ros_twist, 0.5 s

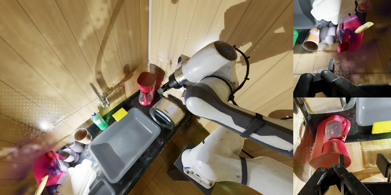R 361 -347 483, 50 -4 -86, 10 99 2, 57. L 353 336 502, 50 0 -87, 1 100 0, 88. Camera 150 0 921, 43 -43 -79, -71 -70 0

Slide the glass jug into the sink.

right_twist: {linear: {x: 0.127, y: 0.002, z: -0.198}, angular: {x: 0.00, y: 0.00, z: -0.64}}
right_gripper: {position: 0.058}
left_twist: {linear: {x: 0.000, y: 0.000, z: 0.000}, angular: {x: 0.00, y: 0.00, z: 0.00}}
left_gripper: {position: 0.088}
